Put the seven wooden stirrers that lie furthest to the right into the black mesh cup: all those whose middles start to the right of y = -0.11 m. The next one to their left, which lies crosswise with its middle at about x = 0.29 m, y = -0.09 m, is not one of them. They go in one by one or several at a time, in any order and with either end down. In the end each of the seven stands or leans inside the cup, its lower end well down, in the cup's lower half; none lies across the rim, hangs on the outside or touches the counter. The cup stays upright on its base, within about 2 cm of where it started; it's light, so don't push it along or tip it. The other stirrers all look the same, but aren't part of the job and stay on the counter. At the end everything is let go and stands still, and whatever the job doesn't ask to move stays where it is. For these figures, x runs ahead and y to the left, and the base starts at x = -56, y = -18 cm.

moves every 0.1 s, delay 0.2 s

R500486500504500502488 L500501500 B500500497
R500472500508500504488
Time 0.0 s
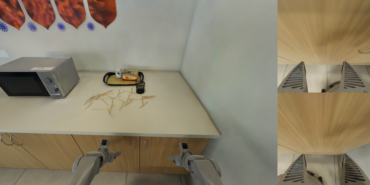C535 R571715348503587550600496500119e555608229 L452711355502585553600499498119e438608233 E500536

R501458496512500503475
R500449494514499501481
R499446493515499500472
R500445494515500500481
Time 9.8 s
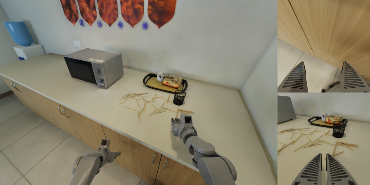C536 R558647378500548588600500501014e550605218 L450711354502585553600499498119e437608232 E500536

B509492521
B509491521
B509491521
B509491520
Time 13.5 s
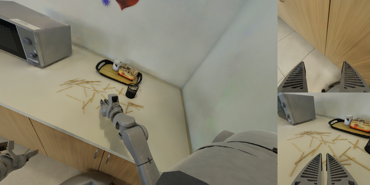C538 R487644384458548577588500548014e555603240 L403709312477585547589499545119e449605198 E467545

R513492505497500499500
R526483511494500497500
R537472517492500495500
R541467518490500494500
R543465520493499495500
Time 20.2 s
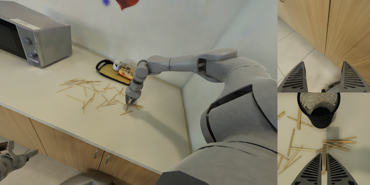C538 R533654398502599514599500484014e587530336 L403709312477585547589499545119e449605198 E467545

R501505499
R501505499
R501504499
R502504500
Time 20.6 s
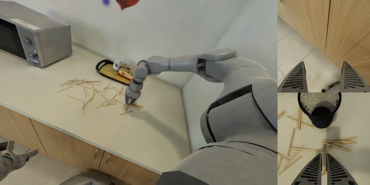C538 R532655398502599514599500484014e587530336 L403709312477585547589499545119e449605198 E467545

R502505500
R501505499
R501505499
R501505500
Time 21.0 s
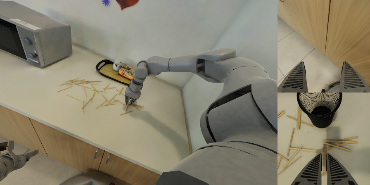C538 R532655397502599514599500484014e587531336 L403709312477585547589499545119e449605198 E467545

R502505500
R502505500
R502505500
R502504500
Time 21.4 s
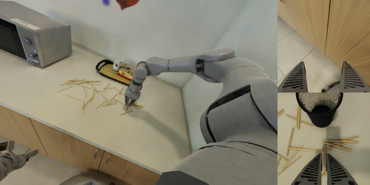C538 R532656397502599513599501484014e586531336 L403709312477585547589499545119e449605198 E467545

R502504500
R502505500
R502505500
R502504501
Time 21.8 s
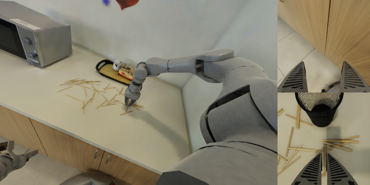C538 R532657397502599513599501484014e586531336 L403709312477585547589499545119e449605198 E467545

R502504501
R501504500
R501504500
R502504500
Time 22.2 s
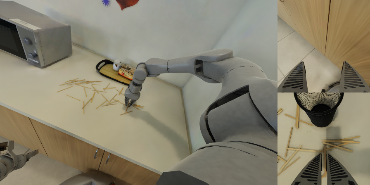C538 R532658397502599513599500484014e586532337 L403709312477585547589499545119e449605198 E467545

R502504500
R502505500
R502505500
R501504500
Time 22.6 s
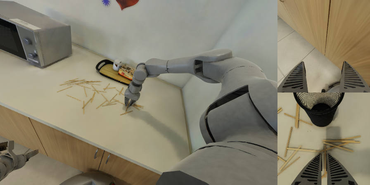C538 R532659397502599513599501484014e586532337 L403709312477585547589499545119e449605198 E467545

R501504501e502507499
R502504501e502507498
R505506497
R504504498
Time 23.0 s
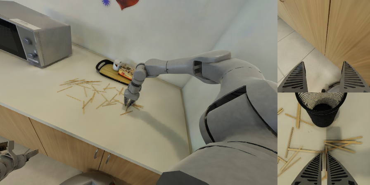C538 R532659398501599514599501484014e585533337 L403709312477585547589499545119e449605198 E467545

R503504499
R502504500
R502504500
R501503500
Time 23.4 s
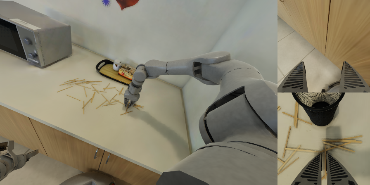C538 R533661397502599513599500484014e586534336 L403709312477585547589499545119e449605198 E467545

R500503501
R500500500
hold
R500499500
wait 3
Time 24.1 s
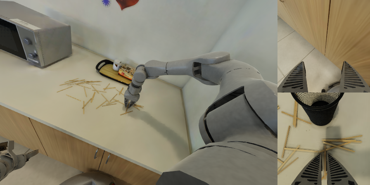C538 R533661397502599513599500484014e586534336 L403709312477585547589499545119e449605198 E467545

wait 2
R500500502
R499501502
R500502501
R500502501
R500502500
R500502500
